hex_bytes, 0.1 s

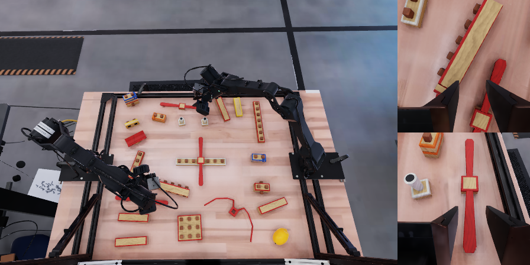R -17 963 606, -63 77 7, 11 0 99, 32. L -181 950 185, 35 93 12, 25 4 -97, 32. Camera 1024, 0 91 42, 100 0 0

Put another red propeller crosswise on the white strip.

80080080080080080098E7C38187E77CC8078519B3
